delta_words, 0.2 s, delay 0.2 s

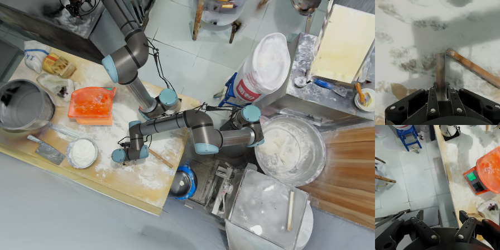R -576 940 810, 0 100 0, -57 0 -82, 88. L -380 1337 5, 0 100 0, 100 0 -5, 24. Camera 1379, 0 99 17, 100 0 0

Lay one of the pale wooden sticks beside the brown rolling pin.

R right 0 L down 24 tipaway 0 close 24
